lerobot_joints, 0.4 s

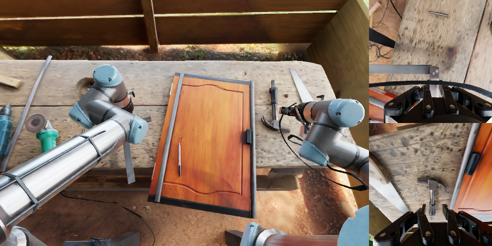R joints 62 -84 129 -164 -81 -17, 554 -459 137, 49 -8 -87, 16 99 0, 49. L joints 62 -72 109 -126 -90 48, 544 226 82, 0 0 -100, 97 24 0, 28. Camera 173 1 820, 44 -2 -90, -1 -100 1
{"right_j1.pos": 61.7, "right_j2.pos": -83.9, "right_j3.pos": 129.2, "right_j4.pos": -163.9, "right_j5.pos": -80.7, "right_j6.pos": -16.7, "right_grip.pos": 56, "left_j1.pos": 62.1, "left_j2.pos": -72.3, "left_j3.pos": 108.7, "left_j4.pos": -126.3, "left_j5.pos": -89.9, "left_j6.pos": 48.2, "left_grip.pos": 32}

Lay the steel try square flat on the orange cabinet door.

{"right_j1.pos": 61.7, "right_j2.pos": -83.9, "right_j3.pos": 129.2, "right_j4.pos": -163.9, "right_j5.pos": -80.7, "right_j6.pos": -16.7, "right_grip.pos": 55, "left_j1.pos": 56.9, "left_j2.pos": -70.9, "left_j3.pos": 104.9, "left_j4.pos": -124.0, "left_j5.pos": -90.2, "left_j6.pos": 38.1, "left_grip.pos": 0}
